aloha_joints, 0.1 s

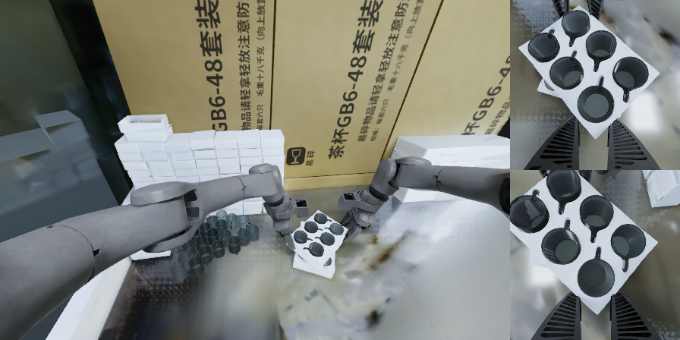R joints 23 -49 -101 -60 19 -8 55, 608 -325 108, 12 19 -97, 99 -9 11, 53. L joints -12 2 81 -51 -8 38 -53, 577 -113 102, 8 -31 -95, -100 2 -9, 53. Base. Camera 51 24 778, 84 1 -55, 1 -100 0
[-0.209, 0.041, 1.416, -0.890, -0.132, 0.656, -0.920, 0.44, 0.410, -0.857, -1.762, -1.043, 0.336, -0.144, 0.965, 0.44, 0.000, 0.000, 0.000]

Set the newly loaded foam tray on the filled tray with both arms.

[-0.202, 0.024, 1.420, -0.853, -0.128, 0.631, -0.915, 0.43, 0.395, -0.841, -1.761, -1.015, 0.337, -0.131, 0.961, 0.43, 0.000, 0.000, 0.000]
